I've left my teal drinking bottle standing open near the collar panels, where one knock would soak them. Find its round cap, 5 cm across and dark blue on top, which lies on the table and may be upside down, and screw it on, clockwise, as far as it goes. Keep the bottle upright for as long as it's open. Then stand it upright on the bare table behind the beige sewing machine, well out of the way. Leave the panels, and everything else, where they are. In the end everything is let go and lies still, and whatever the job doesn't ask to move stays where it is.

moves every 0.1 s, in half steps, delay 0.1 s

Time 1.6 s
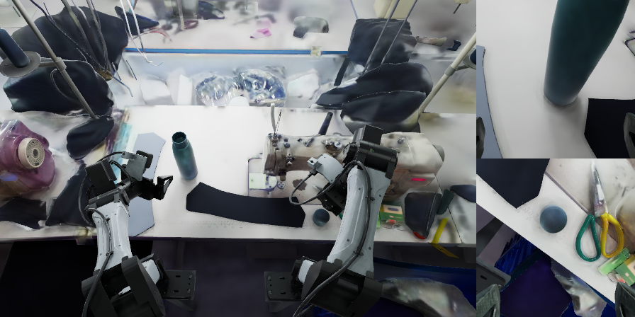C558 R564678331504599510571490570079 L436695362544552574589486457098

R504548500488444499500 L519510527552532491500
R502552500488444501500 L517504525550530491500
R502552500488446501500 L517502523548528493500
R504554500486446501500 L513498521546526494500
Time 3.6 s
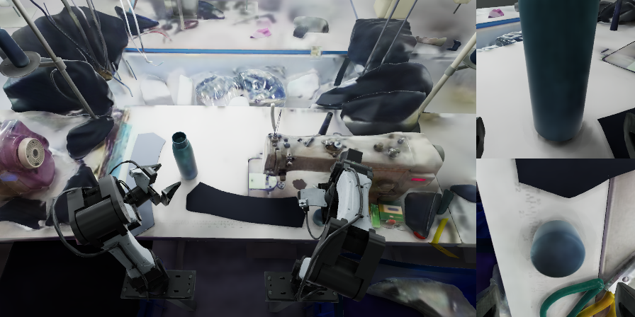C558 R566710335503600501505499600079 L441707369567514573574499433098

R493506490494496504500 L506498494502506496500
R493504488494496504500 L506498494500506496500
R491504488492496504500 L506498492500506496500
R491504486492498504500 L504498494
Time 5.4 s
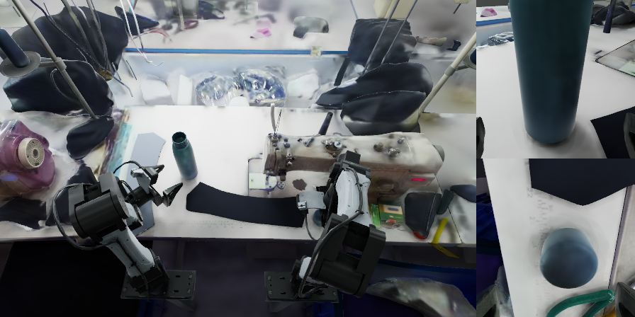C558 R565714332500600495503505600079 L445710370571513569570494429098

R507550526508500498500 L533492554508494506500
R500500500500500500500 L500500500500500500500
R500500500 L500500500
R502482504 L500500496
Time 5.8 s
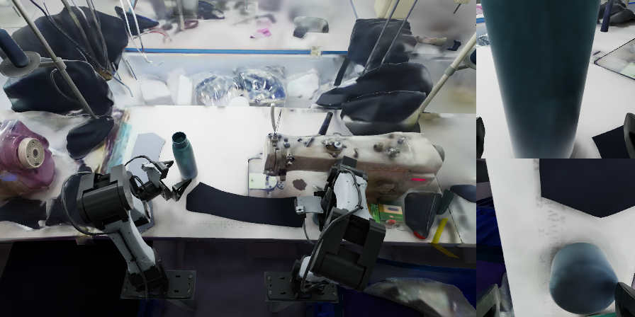C558 R564718330499600491503509600079 L448711373571514569571493429098

R504484508 L512496499
R505486510506500498500 L512496499
R505486510506500498500 L510496499
R505486512506500498500 L510496499
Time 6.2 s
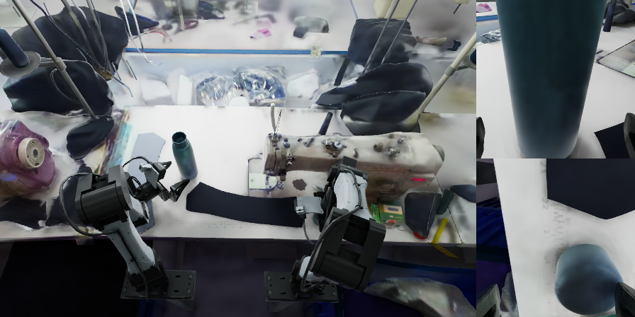C558 R564717330498600491503509600079 L448711373571514569570493429098

R507484516510500495510 L510496501
R509482522512500495510 L510496503
R509484524512500495505 L506496506
R509488526512500495500 L504498508
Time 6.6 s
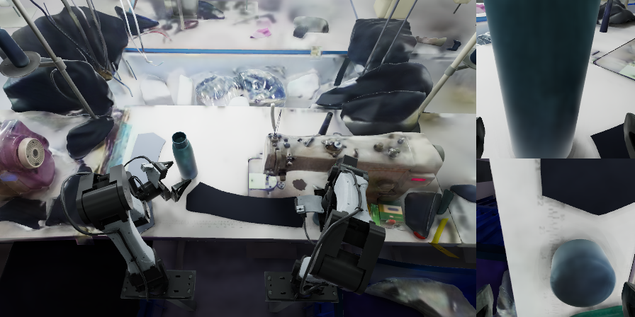C558 R565716331500600494503506600089 L450710373572514568569494428098

R507492524510500495500 L500500508
R509496528510500495500 L503500510502496502500
R510498532512500495500 L503500512504496504500
R512500537514500495500 L505498516504496504500
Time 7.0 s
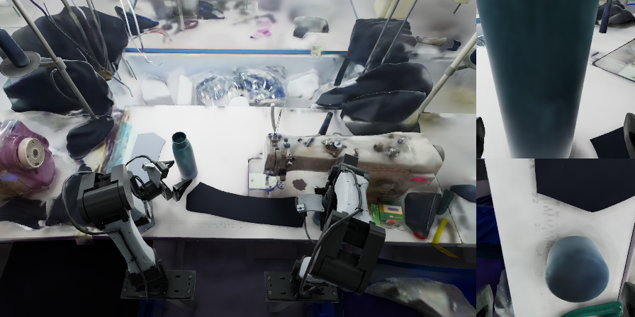C558 R565715331500600494503506600089 L451710374572514568569494428098

R514502541514500495500 L505498516504496504500
R514504545514500495500 L503496516504496502500
R514510543514500495500 L501496518504494502500
R514516543514500495500 L501496520504494502500
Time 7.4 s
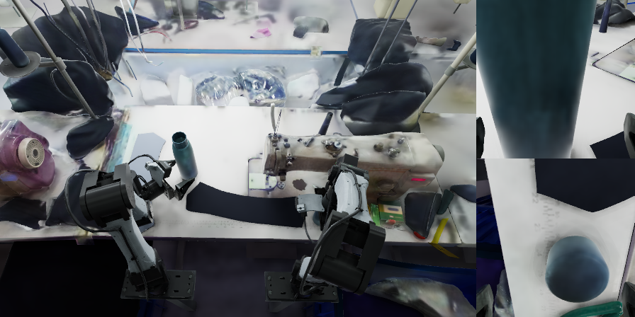C558 R565715331500600494503506600089 L453711375572514568569495428098

R514520543514500495500 L503494522504494504500
R514526543514500495500 L503494524504496504500
R514532541514500495500 L503494524504494504500
R514538539514500495500 L503496522504494502500
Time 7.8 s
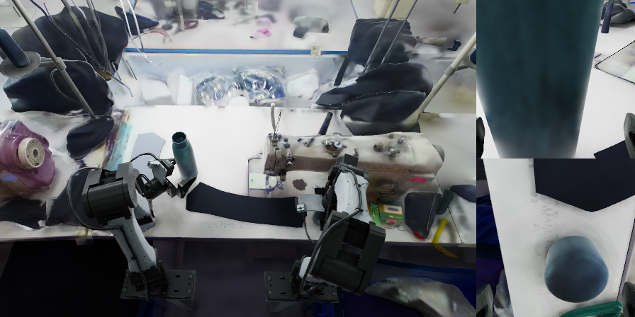C558 R565716332500600495503505600089 L454710377572513568569496428098

R512540537512500495500 L503498520504494502500
R512536535510500495500 L503496520504494502500
R512532533512500495500 L501492524506494504500
R512534533512498495500 L503492524506494504500
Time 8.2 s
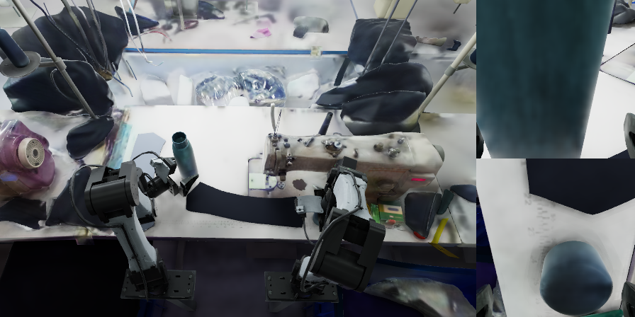C558 R565719332500600495504505600089 L456710379571513569570497429098

R500500500500500500500 L500500500500500500500
R500500500 L500500500
R500494500
R500496504
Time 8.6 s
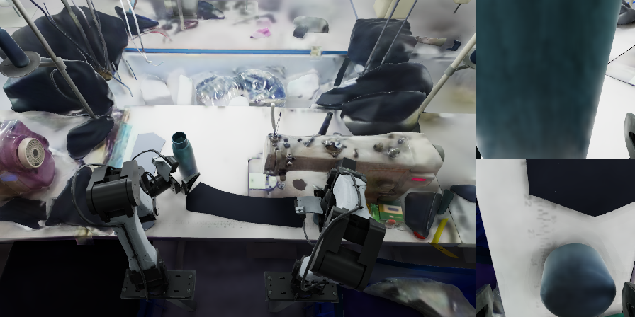C558 R565720332500600495504505600089 L457710379571513569570498429098

R502498504
R502498504
R504500504506500498510 L498500500500500500500
R506502502512498497510 L498500502
R506508502512498497505 L498500504502498500500
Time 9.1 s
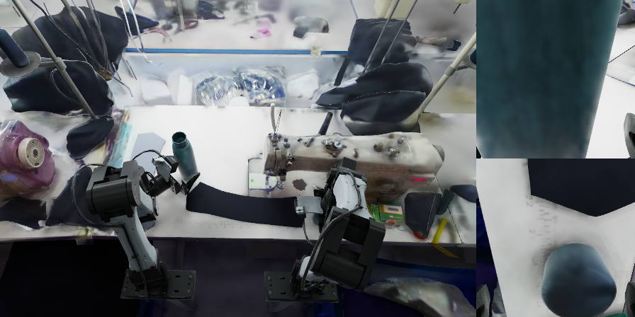C558 R565719332501600496504504600098 L457710379571513569570497428098

R504516500510498497500 L498500506
R504522500506498500500 L496498508
R504524500 L495498510502496502500
R504524500 L493496512504494502500
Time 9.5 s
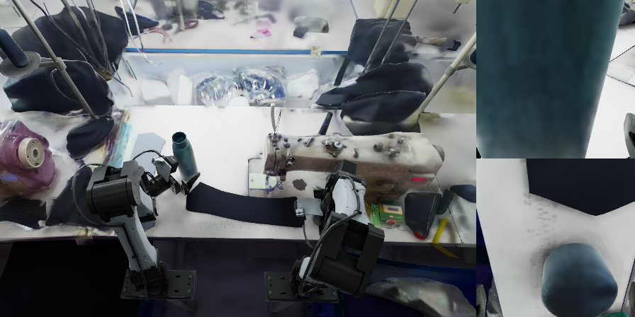C558 R566721331502600499503501600098 L457710379571513569570496429098

R502522500 L493496514504494504500
R502524500 L491496517504494504500
R502526502 L491496517504492504500
R500528500 L493498516504492502500
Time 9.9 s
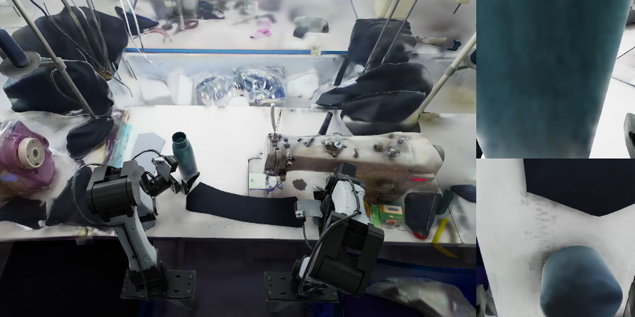C558 R566723332502600500502500600098 L456710380570513570571497430098

R500522500 L493498512504494502500
R500516500 L495498512504496502500
R500514500 L497496510504496504500
R500514498 L497496510504496504500
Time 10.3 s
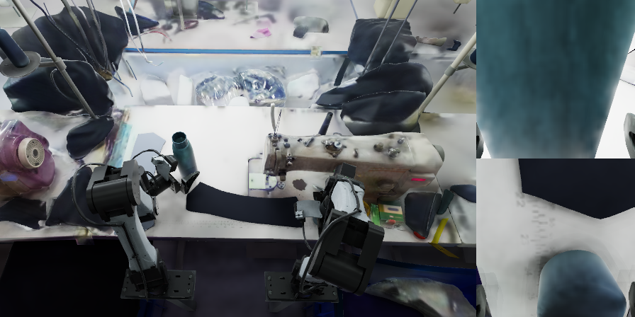C558 R566724332502600501502499600098 L456710381570513571572497430098

R500514496 L496498508
R498510496 L498498506
R498506498 L500498504
hold
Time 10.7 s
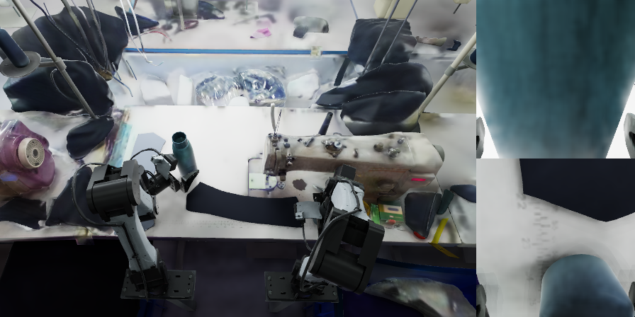C558 R566725332502600501502499600098 L455710382568513572573498431098

hold
hold
hold
R500500498500502500460 L500500500500500500460
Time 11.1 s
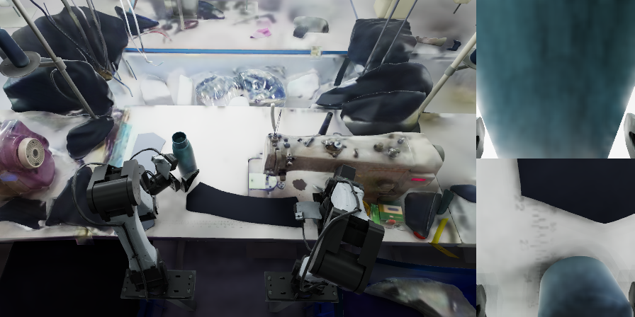C558 R566726332501600501502499600088 L455710382568513572573498431089

R500500498500502500460 L500500500500500500460
R500500500500502500460 L500500500500500500460
R500498500500500500460 L500500500500500498460
R500498500500500500460 L500500500500500498460
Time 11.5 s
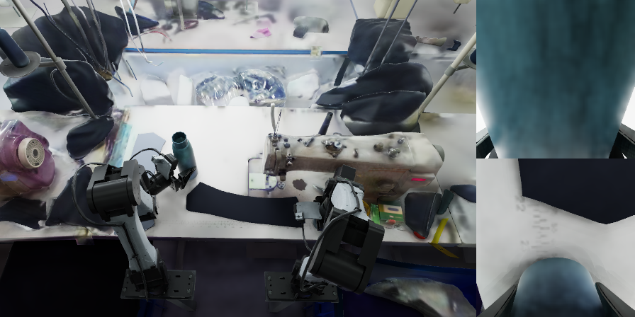C558 R566726332501600501502499600050 L455710382568513572573499431063

R500498500500500500460 L500500500500500498460
R500498500500500500460
R500472498 L502482500
R500446496 L502464500
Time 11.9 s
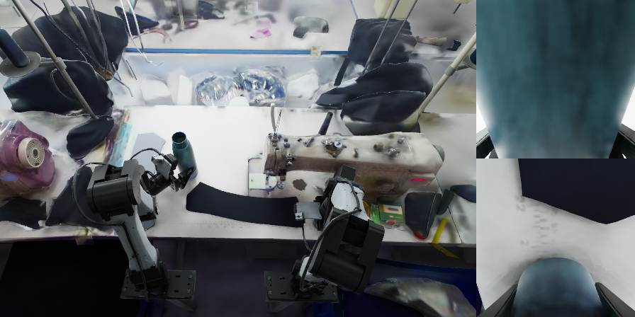C558 R566726331501600500502500600050 L455710382568513572573499431063

R498404494 L508434500500502500490
R498372496 L512406501
R491374488 L528402504508512502490
R483390477494498502490 L542414506512518501490
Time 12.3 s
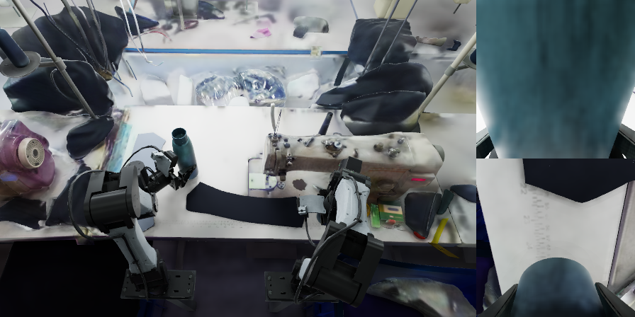C558 R567709333503600505502495600050 L457703381569516571572495431063

R478408469492496504490 L548434507510524501490
R469412474496490504490 L558452501508528500490
R459408482502482502490 L564450499514532499490
R453410487504478502490 L566444498520534501490
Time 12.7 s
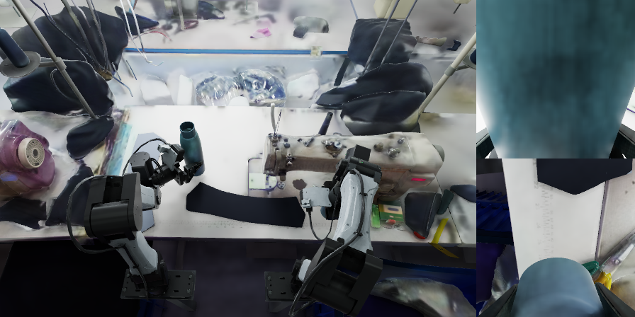C558 R564696331502600504499496600050 L465702382575519563566490425063

R445416489508472500490 L574448492522538501490
R437424491510468499490 L579456484520540499490
R448444493510472499490 L565462484518536499490
R446444497512470499490 L567464474518536497490
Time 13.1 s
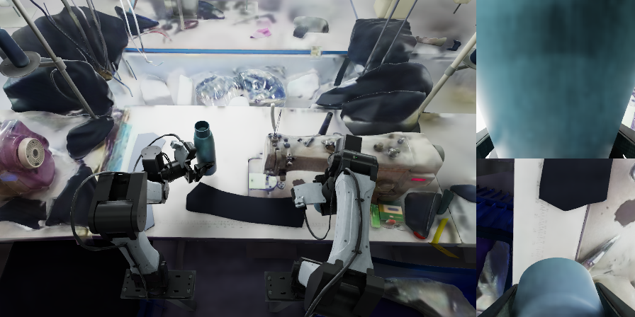C558 R555684331502599510483490598050 L477700380584518551553491415063

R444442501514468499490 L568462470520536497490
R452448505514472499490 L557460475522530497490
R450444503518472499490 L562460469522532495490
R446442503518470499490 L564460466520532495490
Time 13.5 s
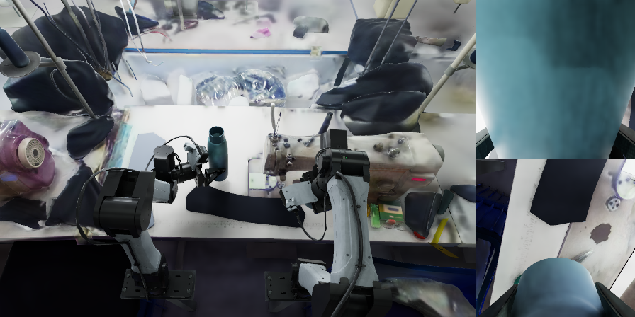C558 R547678331500599516469485594050 L486702376590518540542490410063

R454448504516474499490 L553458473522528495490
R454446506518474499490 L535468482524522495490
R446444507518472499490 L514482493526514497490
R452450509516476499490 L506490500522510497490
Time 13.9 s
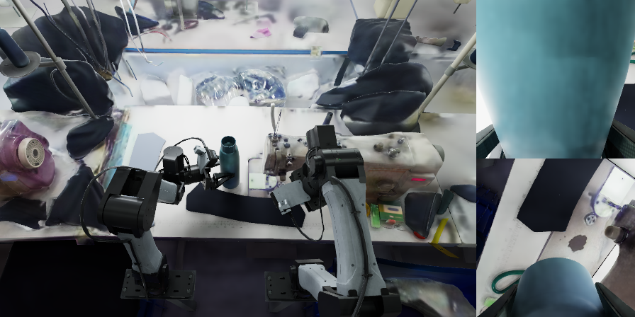C558 R538670332496597522452479585050 L493700372594515530531495405063

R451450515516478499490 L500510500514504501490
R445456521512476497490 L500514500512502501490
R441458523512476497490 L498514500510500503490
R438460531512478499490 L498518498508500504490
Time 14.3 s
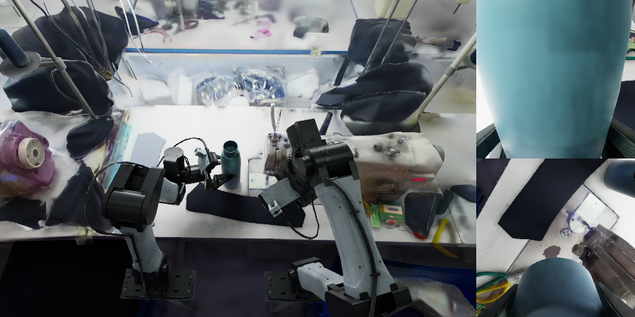C558 R526664334491596526437474574050 L494702372595513529530500404063

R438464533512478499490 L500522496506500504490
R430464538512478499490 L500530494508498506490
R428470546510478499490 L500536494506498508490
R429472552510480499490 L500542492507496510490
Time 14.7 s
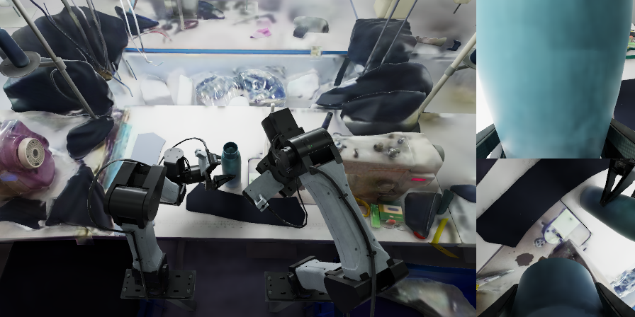C558 R515660339488596526428474564050 L494701371595511528527505404062

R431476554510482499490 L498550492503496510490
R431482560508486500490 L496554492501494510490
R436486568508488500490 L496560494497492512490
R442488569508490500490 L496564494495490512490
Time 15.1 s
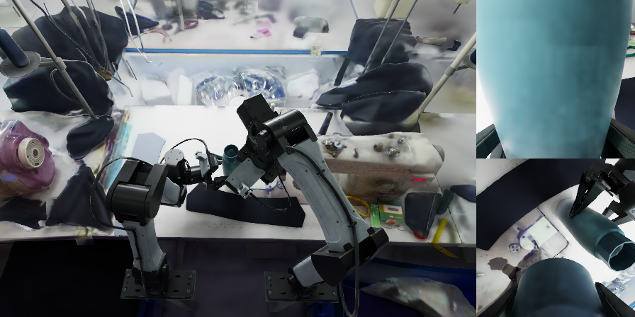C558 R504660348486596524423475559050 L495701370596509526525512404062

R459490550508492500490 L494566496491490513490
R466490542508494500490 L492566498487490513490
R474490537508496502490 L490566499485488513490
R474490539508498502490 L490566499483488513490
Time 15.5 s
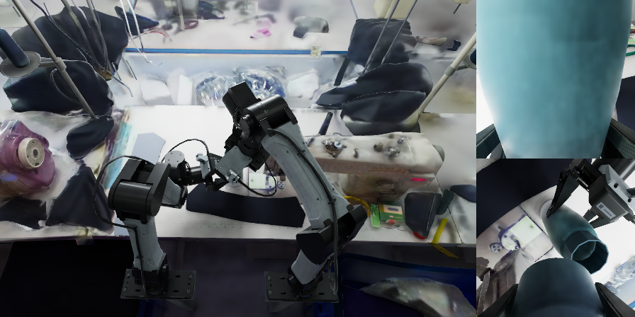C558 R500660354486596524422474557050 L496701370596507526525515404062

R476496535506498500490 L490566499481488513490
R478494533506498500490 L488566499481488513490
R482492529506498500490 L488566501481488513490
R485492523506498500490 L488566501481488513490
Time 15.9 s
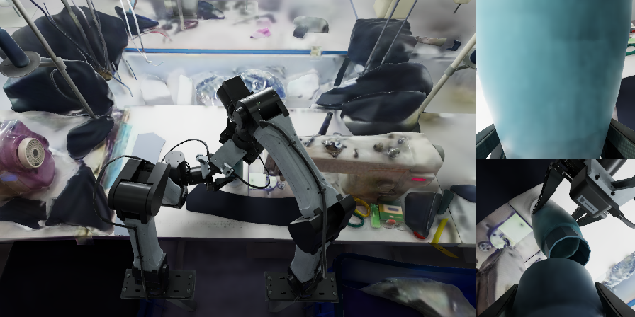C558 R497661358486596524422475557050 L496701370596507526524516404062

R487492521506498500490 L488566501481488513490
R487494521 L488566501479486513490
R485494521 L488566501479486513490
R489494517 L488566501479486513490
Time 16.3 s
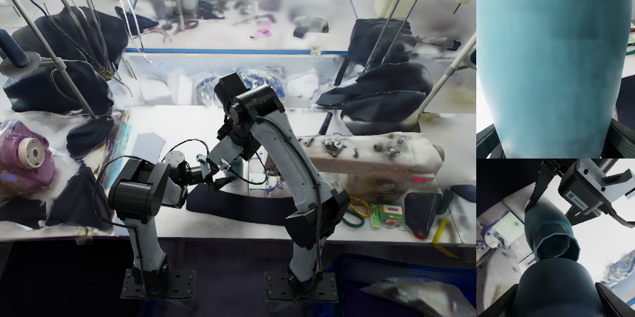C558 R495661360486596524422475557050 L496701370596507526524516404062

R493492512 L488566501479486513490
R494490508 L488566501479486513490
R494490508 L488566501479486513490
R494490508 L488566501479486513490
